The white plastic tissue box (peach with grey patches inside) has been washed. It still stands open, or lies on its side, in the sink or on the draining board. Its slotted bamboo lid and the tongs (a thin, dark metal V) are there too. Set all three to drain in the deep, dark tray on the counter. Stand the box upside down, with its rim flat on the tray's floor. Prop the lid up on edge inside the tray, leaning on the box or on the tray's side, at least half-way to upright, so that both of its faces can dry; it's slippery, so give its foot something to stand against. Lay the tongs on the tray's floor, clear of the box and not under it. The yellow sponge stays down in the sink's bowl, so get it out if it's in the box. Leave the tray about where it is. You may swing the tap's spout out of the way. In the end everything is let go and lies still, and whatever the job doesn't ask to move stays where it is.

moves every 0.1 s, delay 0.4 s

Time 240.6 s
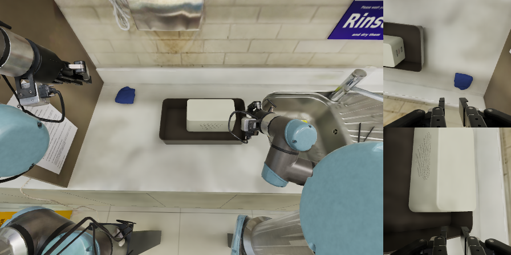C561 R553660355481571568500431572023 L419591339507587549401511496024

L492495490499502503500
L496497495
L498499498
hold
hold
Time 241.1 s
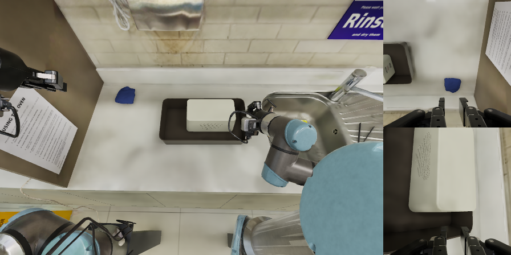C561 R553660355481571568500431572023 L411586329503588547400501505024

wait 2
R508502501499503501500
R527505503496512504500
R554510504492524509500
R585514503487537513500
R611518498483549518500
R629519490482558520500
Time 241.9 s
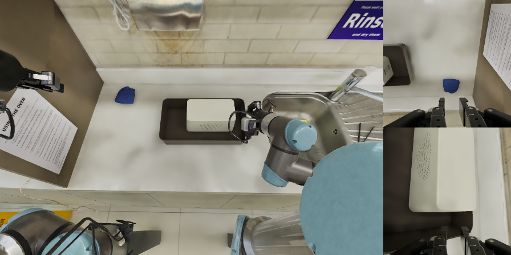C561 R555660356483571568504432573023 L411586329502588547400500505024

R604514489486547516500
R605513481487549516500
R599512475488547515500
R593511471489546514500
R576508474491538512500
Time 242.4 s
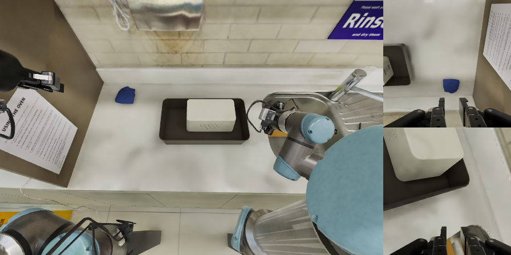C561 R583665355499580560545446572023 L411586329502588547400500505024

R553505480494526508500
R532502488497516505500
R517501493498508502500
R508500497499504501500
R504499499
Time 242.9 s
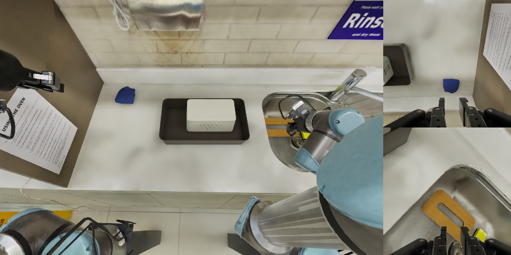C561 R609669348512587548579462549023 L411586329502588547400500505024

R502499500
hold
hold
R506500501500502501500
R521503504498508504500
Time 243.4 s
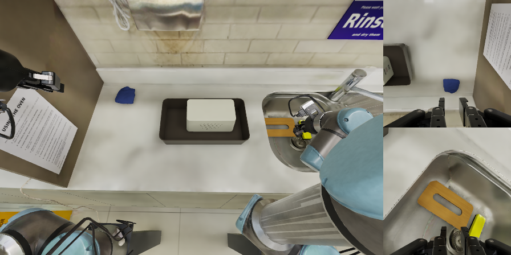C561 R613669346513588546583465544023 L411586329502588547400500505024

R544506506495518508500
R571511508491529513500
R597515506488539517500
R618518501485548520500
R632521493483555522500
R604517491487544517500
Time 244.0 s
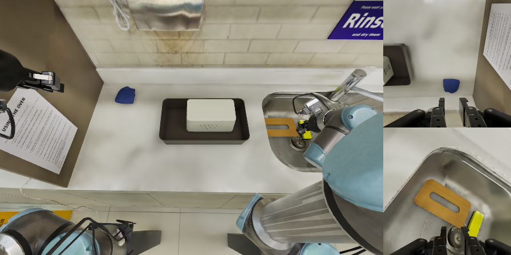C561 R623670348514590541590471533023 L411586329502588547400500505024

R607517483486547517500
R606517475485547516500
R609517468484550516500
R604516463484548514500
R589514463486542512500
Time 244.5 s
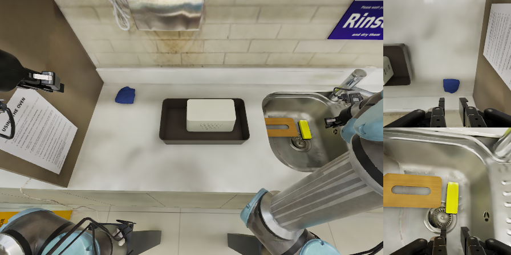C561 R654674347511597523599491492023 L411586329502588547400500505024

R567511470489532509500
R543508479493521506500
R524506487496512504500
R512504493498506502500
R505504497499503501500
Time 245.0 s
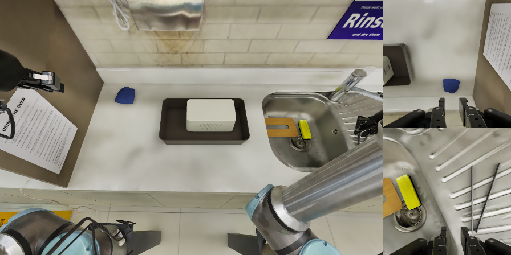C561 R684678337503600504585500447023 L411586329502588547400500505024

R502503499
R500503500
R500502500
hold
hold
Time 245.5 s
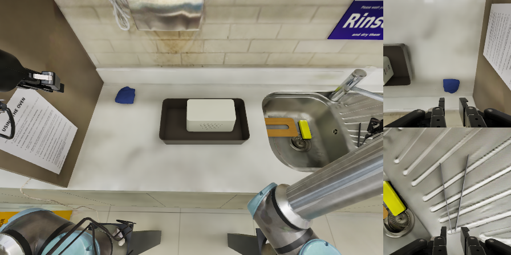C561 R691679334500600500579500439023 L411586329502588547400500505024

hold
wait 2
R500502500500500500540
R500504501500500500540
R501509501500499500540
R502513502500499500540
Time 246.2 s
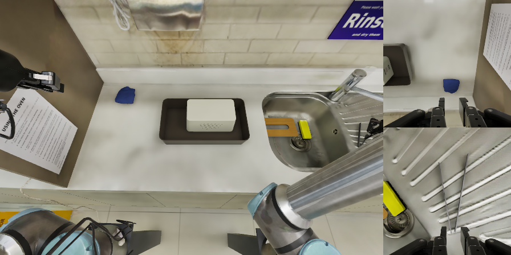C561 R691680334500600500579500438023 L411586329502588547400500505024

R502515502500499500540
R501513501500499500527
R501512501500499500514
R501512501500499500514
R501512501500500500506
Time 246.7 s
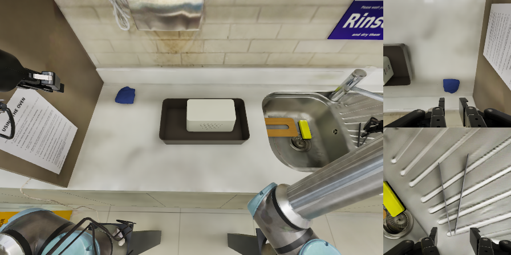C561 R691682334500600500579500439064 L411586329502588547400500505024

R500512501
R500511501
R500511501
R500508501
R499508500
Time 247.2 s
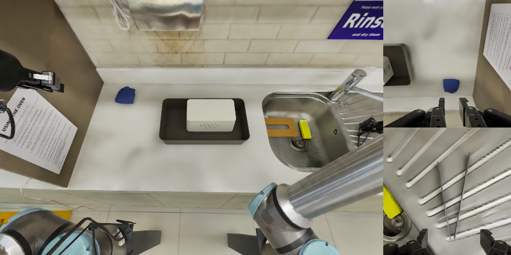C561 R692685335500600500580500440077 L411586329502588547400500505024

R499507500
R499507500
R499507500
R499506500
R499506500
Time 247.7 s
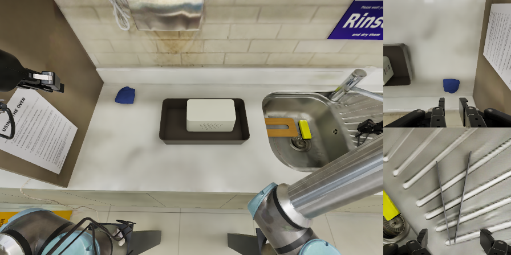C561 R692688335500600500579500439077 L411586329502588547400500505024

R499506500
R499505500
R499505500
R499505500
R499505500500499500500
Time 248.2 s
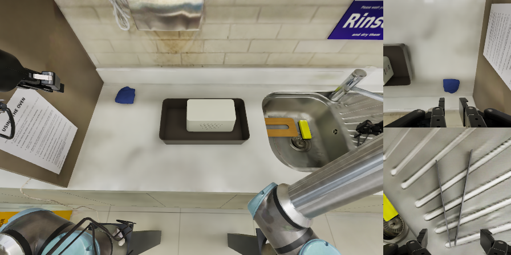C561 R692689335500600500579500439077 L411586329502588547400500505024

R499505500
R499505500
R499505500
R499505500
R499504500
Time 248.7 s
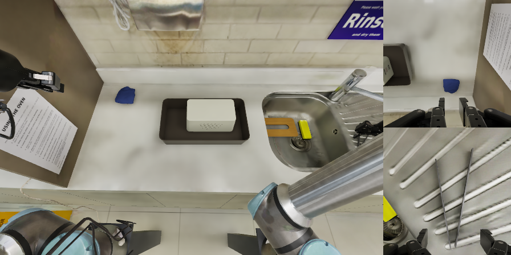C561 R692691335500600500580500440077 L411586329502588547400500505024

R499503500
R499502500
R499502500
hold
hold
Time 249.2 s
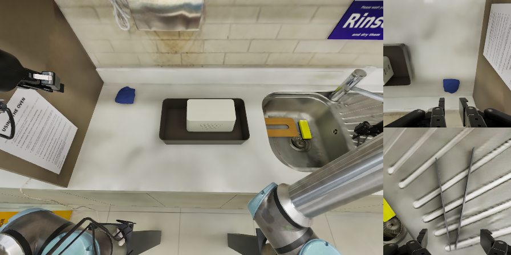C561 R692692335500600500580500440077 L411586329502588547400500505024

hold
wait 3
R500500500500500500460
R501500500500500500460
R501500500500500500460
hold
